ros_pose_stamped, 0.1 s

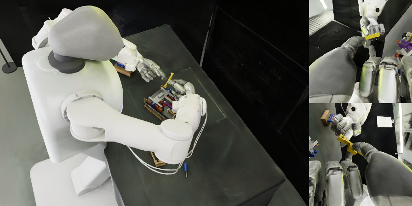R 435 -9 201, -43 90 -11, -68 -24 70, 8, tips -44 -88 193, -41 -100 193, -27 -77 97, -8 -80 92, 11 -86 81. L 413 45 191, -3 -98 22, 48 -21 -86, 19, tips -46 79 194, -46 106 192, -27 78 98, -5 79 94, 13 85 84. Camera -59 -776 1223, 29 53 -80, 89 -46 1
right_pose: {position: {x: 0.4345, y: -0.0086, z: 0.2013}, orientation: {x: -0.433, y: 0.608, z: 0.656, w: 0.115}}
right_gripper: {position: 0.0076}
right_thumb: {thumb_x: -0.0438, thumb_y: -0.0878, thumb_z: 0.1931}
right_index: {index_x: -0.0414, index_y: -0.1005, index_z: 0.1927}
right_middle: {middle_x: -0.0272, middle_y: -0.0769, middle_z: 0.0967}
right_ring: {ring_x: -0.0076, ring_y: -0.0795, ring_z: 0.0916}
right_little: {little_x: 0.0113, little_y: -0.0864, little_z: 0.0814}
left_pose: {position: {x: 0.4135, y: 0.0446, z: 0.1910}, orientation: {x: 0.164, y: 0.603, z: -0.759, w: 0.184}}
left_gripper: {position: 0.0187}
left_thumb: {thumb_x: -0.0456, thumb_y: 0.0792, thumb_z: 0.1936}
left_index: {index_x: -0.0461, index_y: 0.1058, index_z: 0.1925}
left_middle: {middle_x: -0.0266, middle_y: 0.0779, middle_z: 0.0985}
left_ring: {ring_x: -0.0054, ring_y: 0.0794, ring_z: 0.0937}
left_little: {little_x: 0.0125, little_y: 0.0854, little_z: 0.0842}

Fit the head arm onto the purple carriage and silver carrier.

right_pose: {position: {x: 0.4432, y: -0.0158, z: 0.1953}, orientation: {x: -0.517, y: 0.642, z: 0.558, w: 0.093}}
right_gripper: {position: 0.0000}
right_ring: {ring_x: -0.0075, ring_y: -0.0795, ring_z: 0.0917}
left_pose: {position: {x: 0.4229, y: 0.0418, z: 0.1920}, orientation: {x: 0.234, y: 0.641, z: -0.695, w: 0.227}}
left_gripper: {position: 0.0212}
left_thumb: {thumb_x: -0.0453, thumb_y: 0.0798, thumb_z: 0.1934}
left_index: {index_x: -0.0459, index_y: 0.1053, index_z: 0.1923}
